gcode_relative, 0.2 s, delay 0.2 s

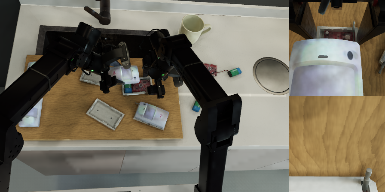R 406 -138 34, -2 26 -97, -100 -9 0, 65. L 404 -41 109, 8 -69 -72, -99 -11 0, 59. Camera -5 -6 862, 40 -14 -91, -5 -99 12

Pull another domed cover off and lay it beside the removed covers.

T1 G91 G1 X0.0 Y0.0 Z0.0 A0.0 B0.0 C0.0 S50.0
T2 G91 G1 X0.3 Y0.2 Z-0.4 A0.0 B0.0 C0.0 S43.7
